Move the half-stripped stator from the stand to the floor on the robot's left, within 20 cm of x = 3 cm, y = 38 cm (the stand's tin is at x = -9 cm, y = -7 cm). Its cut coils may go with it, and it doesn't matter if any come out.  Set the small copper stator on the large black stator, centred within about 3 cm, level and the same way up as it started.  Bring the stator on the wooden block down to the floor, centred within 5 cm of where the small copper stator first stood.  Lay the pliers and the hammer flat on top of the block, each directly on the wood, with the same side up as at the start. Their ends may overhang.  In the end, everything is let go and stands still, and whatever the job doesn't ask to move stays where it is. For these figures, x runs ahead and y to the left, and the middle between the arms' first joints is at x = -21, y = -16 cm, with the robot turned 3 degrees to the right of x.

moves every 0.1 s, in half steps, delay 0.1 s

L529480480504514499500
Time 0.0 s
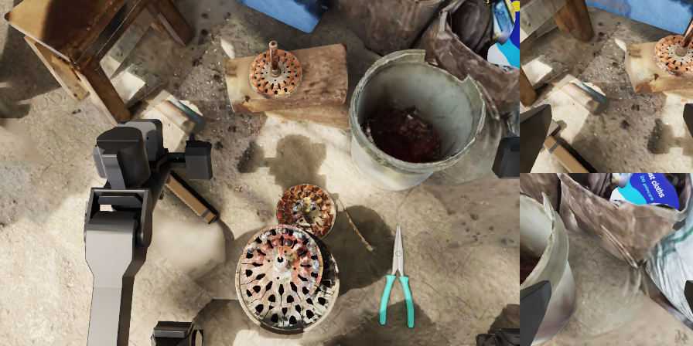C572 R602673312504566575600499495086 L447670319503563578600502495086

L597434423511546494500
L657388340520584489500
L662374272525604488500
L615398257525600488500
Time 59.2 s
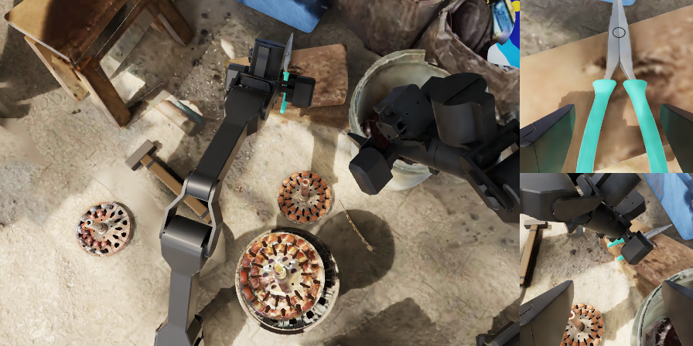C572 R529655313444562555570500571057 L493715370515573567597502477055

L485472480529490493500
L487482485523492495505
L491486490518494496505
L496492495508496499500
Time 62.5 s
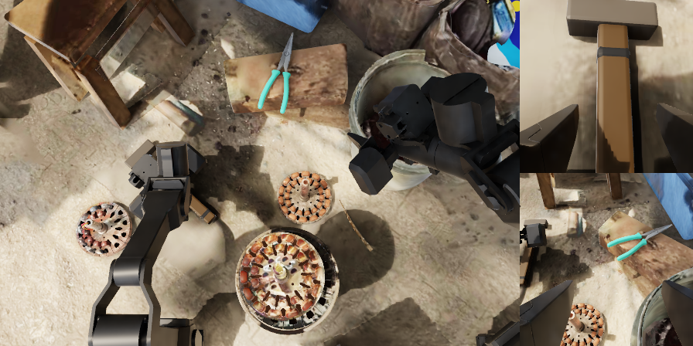C572 R529655313444562555570500571057 L427735320462580547568490572053

L499530504500500500492
L499528503
L499516503500500500460
L500506500500500500460
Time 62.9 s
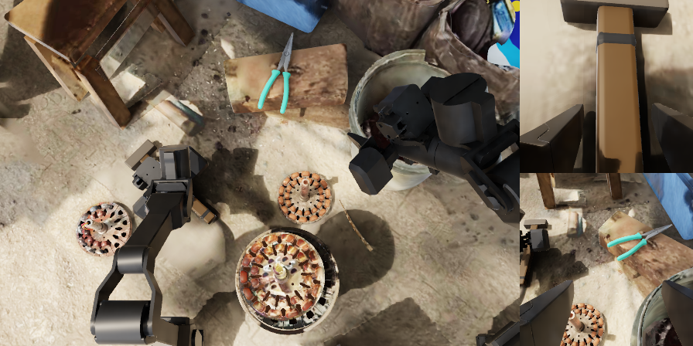C572 R529655313444562555570500571057 L426740321462580547568490572030

L500502500500500500470
L501500502500500500477
L502502499499500498477
L501500502500500500477
L504482513500504500490
L508464525500506500490
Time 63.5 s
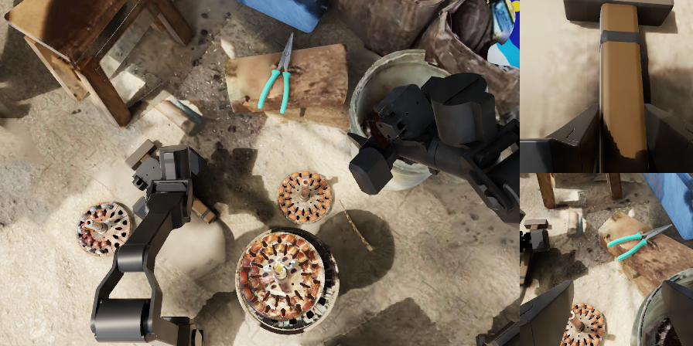C572 R529655313444562555570500571057 L426740321462580546568491572023

L520444548500514500490
L527432565502518499490
L531426578502522499490
L529430579500522500490
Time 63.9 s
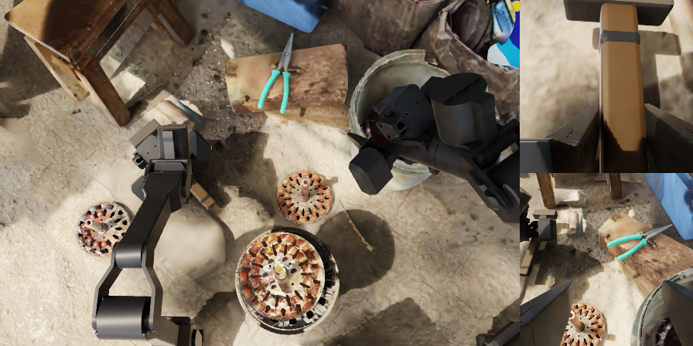C572 R529655313444562555570500571057 L430730331467581549575491565023

L532432580501522502490
L533432582503522501490
L532436580502522499490
L531436578500522500490
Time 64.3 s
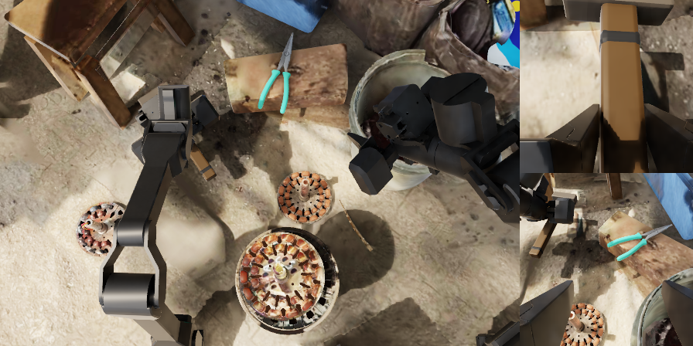C572 R529655313444562555570500571057 L438717350477581554585491551023

L523448564500518500490
L520460550502514499490
L510478526502508499490
L503488510
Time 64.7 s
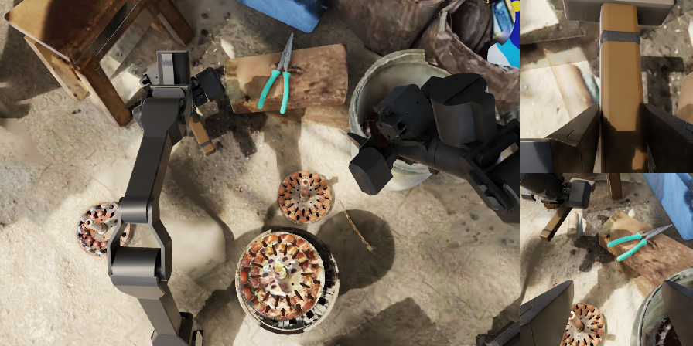C572 R529655313444562555570500571057 L442710360483581556590490542023

L498492501
L500494500
L501494502
L501494502
L498494501
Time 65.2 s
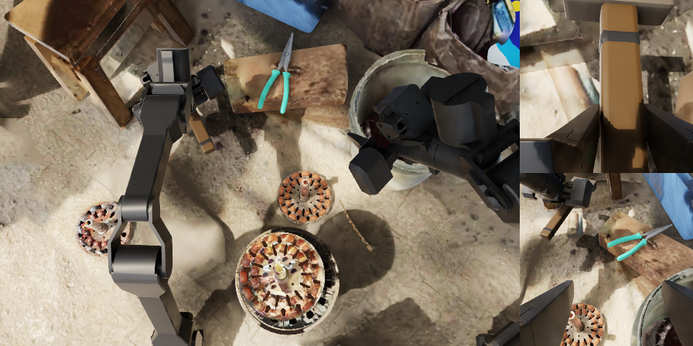C572 R529655313444562555570500571057 L442710360483581555590491542023

L501494502
hold
hold
L514506510498506501490
